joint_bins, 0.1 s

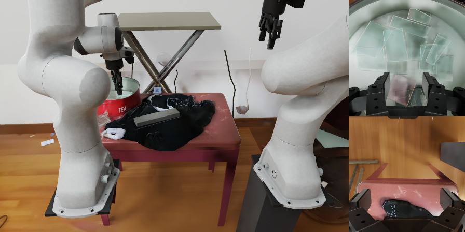R joints -1 -41 0 -153 0 114 45, 336 -314 309, 3 0 -100, -100 1 -3, 85. L joints -32 12 27 -144 -13 154 29, 465 282 66, 0 0 -100, -93 -37 0, 41. Camera -551 63 584, 83 -3 -55, -4 -100 0

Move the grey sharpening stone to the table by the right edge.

128 128 128 128 128 128 128 255 126 115 132 128 141 117 119 187
